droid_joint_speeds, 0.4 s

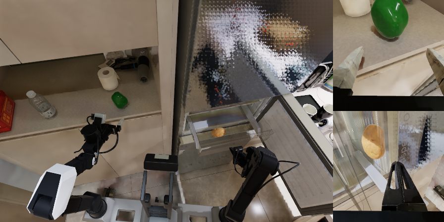R joints -24 113 -11 -66 32 68, 330 -380 68, 78 21 -59, -57 -13 -81, 0. L joints -8 73 -32 -36 2 2, 355 268 317, 96 -14 -22, -15 -99 -1, 100. Camera -94 -30 1048, 57 4 -82, 6 -100 -1

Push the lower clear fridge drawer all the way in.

[0.30, 0.19, -0.45, 0.05, -0.22, 0.23, 1.00, 0.00, 0.00, 0.00, 0.00, 0.00, 0.00, 0.00]
